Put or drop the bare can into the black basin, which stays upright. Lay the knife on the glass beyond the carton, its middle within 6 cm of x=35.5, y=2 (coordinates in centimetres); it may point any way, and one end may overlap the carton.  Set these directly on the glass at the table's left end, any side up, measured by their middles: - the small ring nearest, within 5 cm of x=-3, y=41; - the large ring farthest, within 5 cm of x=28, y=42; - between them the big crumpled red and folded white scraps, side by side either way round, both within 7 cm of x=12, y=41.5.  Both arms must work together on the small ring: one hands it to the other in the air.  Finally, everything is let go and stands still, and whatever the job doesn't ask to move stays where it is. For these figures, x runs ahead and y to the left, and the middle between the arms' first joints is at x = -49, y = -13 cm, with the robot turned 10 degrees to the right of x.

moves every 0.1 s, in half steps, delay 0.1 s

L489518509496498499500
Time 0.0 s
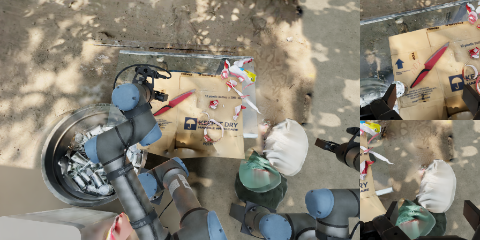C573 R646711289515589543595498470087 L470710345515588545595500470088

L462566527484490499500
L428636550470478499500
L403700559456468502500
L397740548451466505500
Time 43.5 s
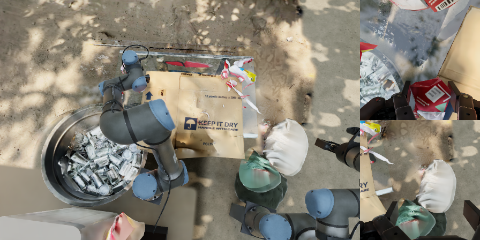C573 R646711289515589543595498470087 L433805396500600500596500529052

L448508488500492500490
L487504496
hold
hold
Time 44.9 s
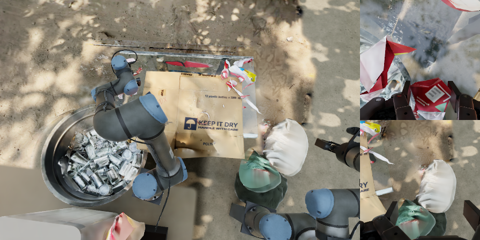C573 R646711289515589543595498470087 L423811394500600500594500535052

L499500501500500500525
L499500501500500500518
L499500501500500500506
hold
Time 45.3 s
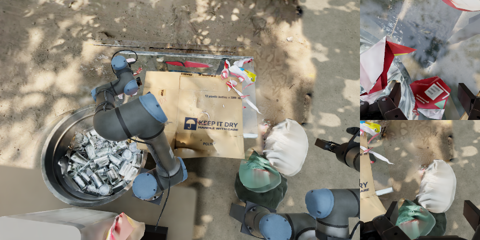C573 R646711289515589543595498470087 L423812394500600499594500534077

hold
hold
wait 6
L503464497
L506430497
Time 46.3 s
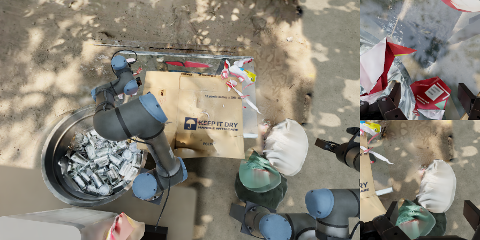C573 R646711289515589543595498470087 L422811394500600499594500534077

L527406487
L546412478
L566420467
L570424463
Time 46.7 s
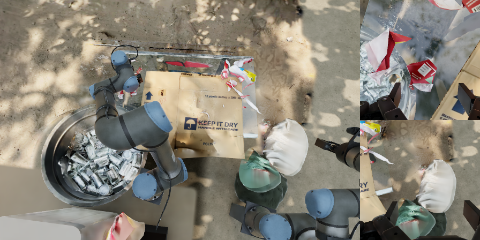C573 R646711289515589543595498470087 L427797391500600499594500535077

L572426461500500500460
L570426463501500499460
L545452477501500499460
L523478488500500500472
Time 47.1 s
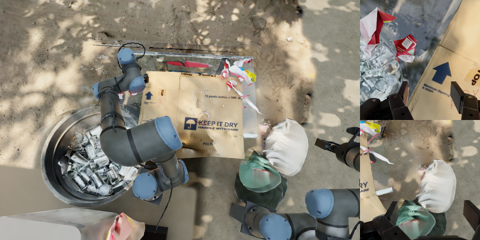C573 R646711289515589543595498470087 L439784385501600500594500535053

L503500497500500500487
hold
hold
hold
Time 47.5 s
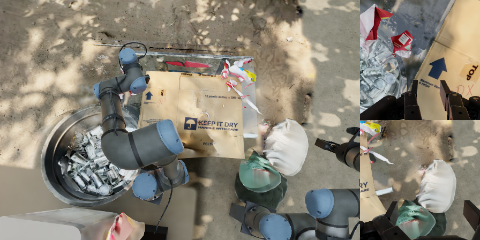C573 R646711289515589543595498470087 L441783384501600500594499535032

hold
R494506514
R479524553
R449552607497502500500
R412586655
R370618684497504500500
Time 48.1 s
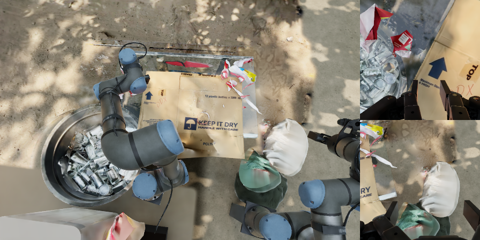C573 R641717301516589542595498469087 L441783384501600500594499535032

R327648691500506497500
R373604622
R347620608501502496500
R313646599506502497500
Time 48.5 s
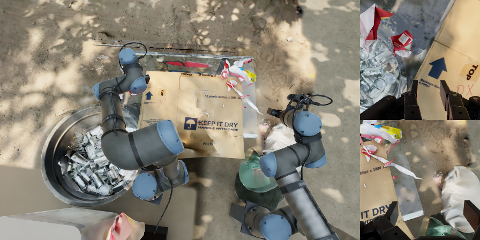C573 R615738330518589541594497467087 L441783384501600500594499535032

R330634585
R327636554506502497500
R309648532508502497500
R328634524507500499500
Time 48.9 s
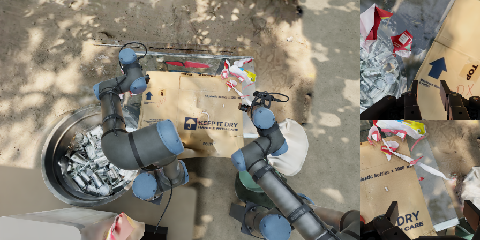C573 R584762343520587544594496466087 L441783384501600500594499535032

R347624499510500498500
R353624482511498500500
R317656466514498500500
R370616465511498500500
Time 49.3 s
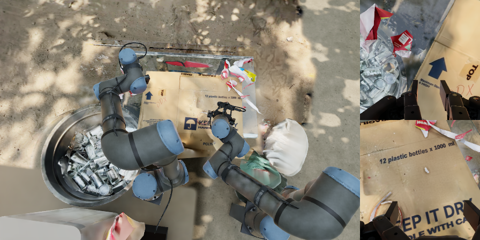C573 R552787343520584550594498466087 L441783384501600500594499535032

R422572474507500501500
R467534488
R493510496
hold
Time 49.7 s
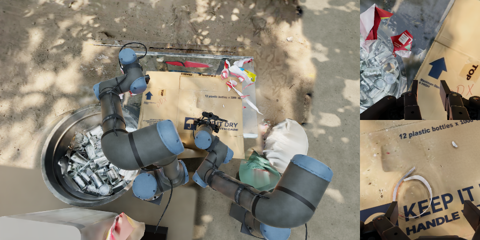C573 R539800339519582554594500466087 L441783384501600500594499535032

hold
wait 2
R500502500500500500460
R501502501500500500460
R501502501500500500460
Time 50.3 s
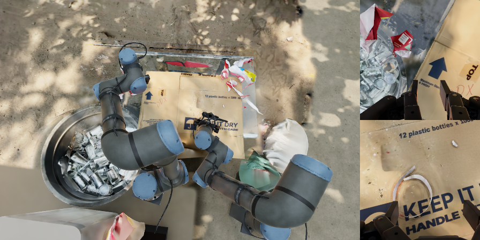C573 R539800339519582554594500466078 L441783384501600500594499535032

R501502501500500500461
R507506504499496499477
R510508507500490497486
R513512510500490497500
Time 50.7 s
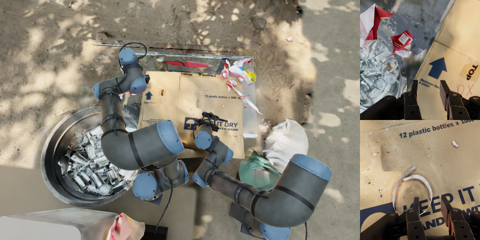C573 R539800340519582554595500467032 L441783384501600500594499535032

R510514510500492500500
R509518514
R506522514
R504522516
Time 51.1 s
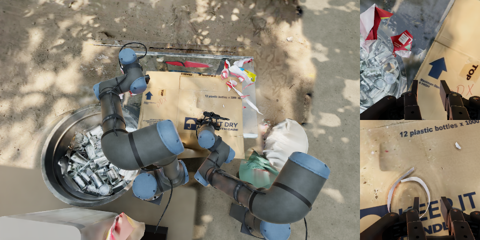C573 R541803342517582555596499472032 L441783384501600500594499535032

R503520514
R503518514
R503518514
R502510510500500500468
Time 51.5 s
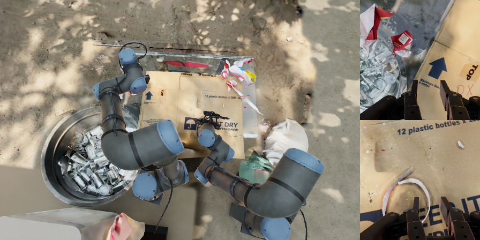C573 R542807344517582555596499472032 L441783384501600500594499535032

R500504506500500500468
R499498501500500500469
R499498501500500500485
R499498501500500500494
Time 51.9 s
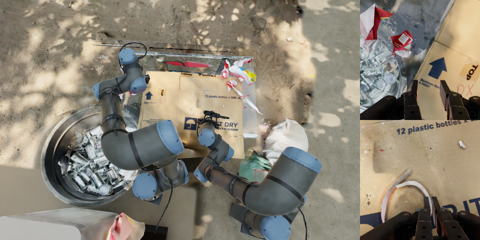C573 R542808345517582555596499472006 L441783384501600500594499535032

R499498501500500500494
R499500501500500500494
hold
R487464504
R475428506
R445404513
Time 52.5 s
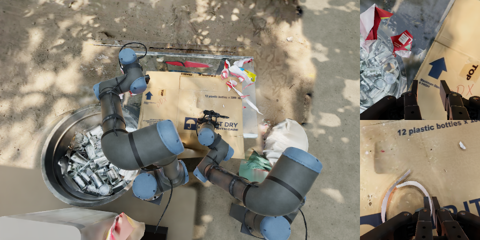C573 R541805345517582554596499472006 L441783384501600500594499535032

R427412518
R445448513
R476476504
hold
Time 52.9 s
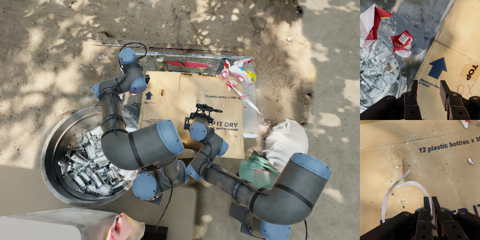C573 R531792348517582554596499472006 L441783384501600500594499535032

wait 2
R496498501
R486502503497492500494
R470504507494480500494
R453508510490468502494
R442508513490460502494
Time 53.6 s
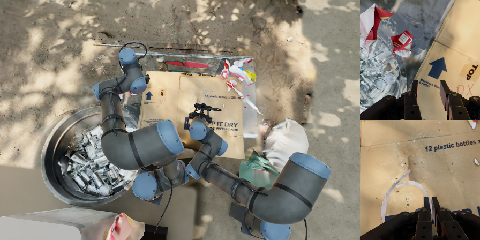C573 R528792348513583554598499479006 L441783384501600500594499535032

R431506516490452502494
R425502519493444501494
R421498521496440504494
R421494521499440504494
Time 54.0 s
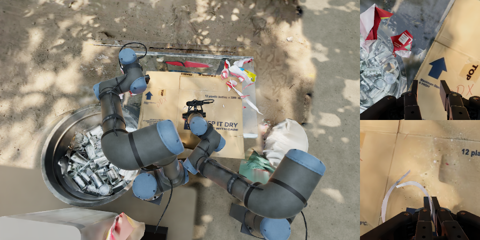C573 R515792351495586551600500510006 L441783384501600500594499535032

R422490519504442504494
R428486519507444504494
R437486516509448503494
R446486515509456503494
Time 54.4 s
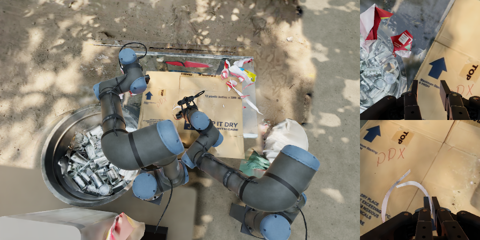C573 R502790354475585547589501545006 L441783384501600500594499535032

R459490510509466503494
R476494507506480503494
R490500504503490500494
hold
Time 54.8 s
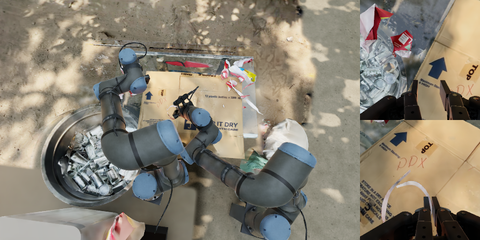C573 R495788356465582545579500561006 L441783384501600500594499535032

hold
hold
hold
hold
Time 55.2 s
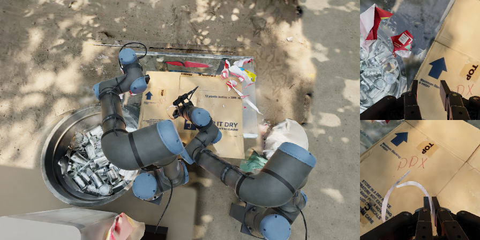C573 R495788356465582545579500562006 L441783384501600500594499535032

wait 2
L510502493496500499500
L535506476489496492500
L570510448477490483500
L600510421466484475500
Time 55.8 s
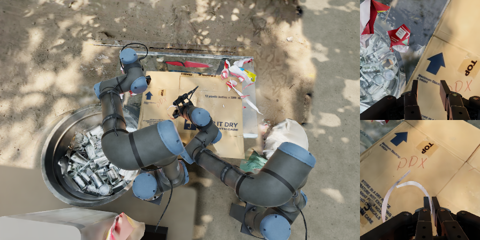C573 R495788356465582545579500562006 L445784381504600495593498536032

L618502400456480474500
L625490387452478475500
L620480386450478479500
L605472396453478482500
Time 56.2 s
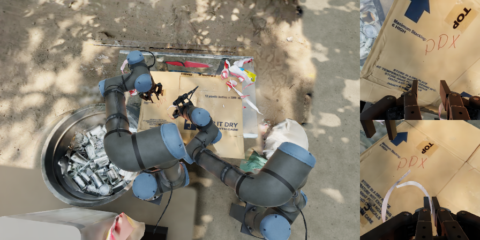C573 R495788356465582545579500562006 L465784363521593470587495549032

L583472416460482486500
L552476447474488492500
L524488479489496497500
L506496497
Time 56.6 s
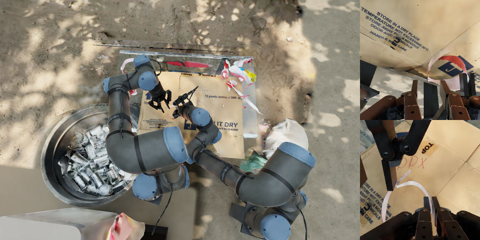C573 R495788356465582545579500562006 L479780349532582453582501558032

hold
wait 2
L504510496
L506520491
L508526486501500499500
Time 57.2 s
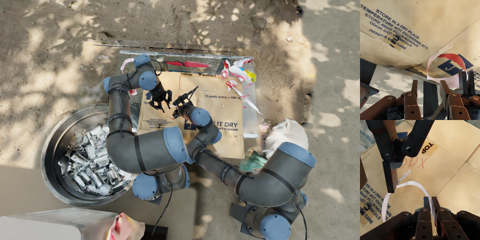C573 R495788356465582545579500562006 L479780348532582453582501558032

L508526486
L510526484
L508526486
L510524487
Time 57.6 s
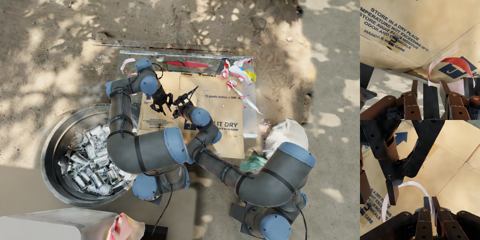C573 R495788356465582545579500562006 L481785346533582453582500558032

L510522487
L506514491500500497468
L503508494500500497468
L501502499499500499470
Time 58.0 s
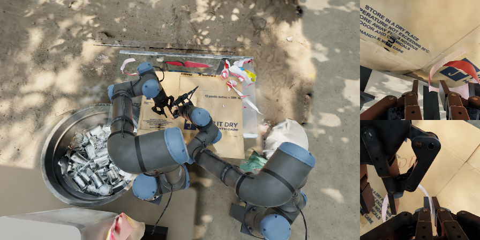C573 R495788356465582545579500562006 L482788344533582454582500557023

L501502499500500500485
hold
hold
hold
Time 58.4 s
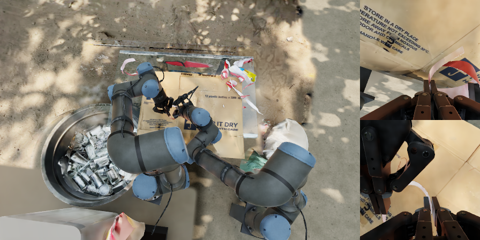C573 R495789356465582545578500562006 L482788344533582454582499557003

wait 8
L499500499
hold
L499500499
L500502500
R500498500500502500522 L500502500
R500498500500502500522
R501498499500500500522
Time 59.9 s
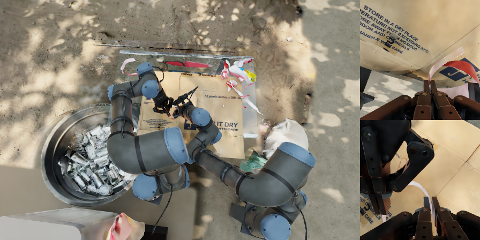C573 R495789356465582545579500562011 L482788344533582454582499558003

R499498499500498500511
R503488491
R508480489
R513472484
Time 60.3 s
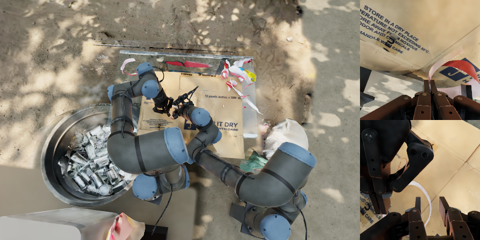C573 R495787356465582545579500562027 L482788344533582454582499557003

R513474484
R513474484
R511474483
R529450470 L469474503
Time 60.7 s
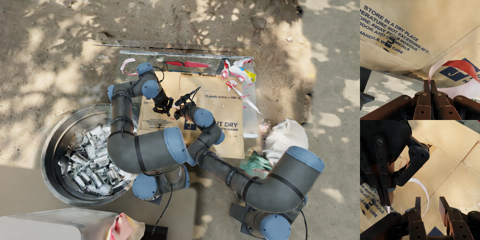C573 R497782353465582545579500562027 L482788344533582454582499557003

R550426457 L435448506
R567406448 L407426512
R569408450 L407424512
R544442467 L441450509
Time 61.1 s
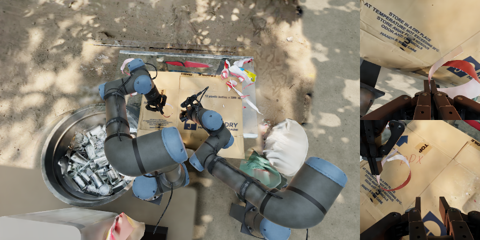C573 R506769346465582545579500562027 L471780345533582453582499557003

R520476486 L473476505
hold
R501504499
R501504499
R501504499
R500504500
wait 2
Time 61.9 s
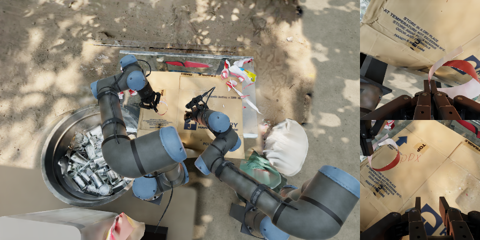C573 R510764343465582545579500562027 L466775346533582454582499557003

hold
hold
L466516512
L380554534501502501498
L271604545500506503498
